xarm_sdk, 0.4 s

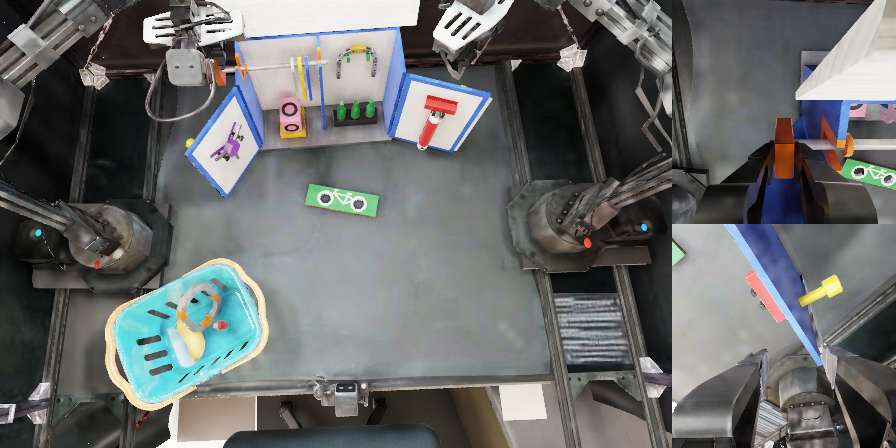R 210 -207 294, -6 -6 -100, 69 -72 0, 34. L 274 214 235, 0 -1 -100, 5 -100 1, 14. Camera -182 14 814, 25 -1 -97, -5 -100 -1
right.set_servo_cartesian([209.8, -206.9, 294.4, -179.9, 4.9, 43.8])
right.set_gripper_position(453)
left.set_servo_cartesian([274.0, 213.9, 235.1, 179.7, 0.2, 2.6])
left.set_gripper_position(180)

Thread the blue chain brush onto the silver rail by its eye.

right.set_servo_cartesian([209.8, -206.9, 294.3, -179.9, 4.9, 43.8])
right.set_gripper_position(465)
left.set_servo_cartesian([274.7, 214.6, 222.7, 179.7, 0.1, 2.8])
left.set_gripper_position(0)
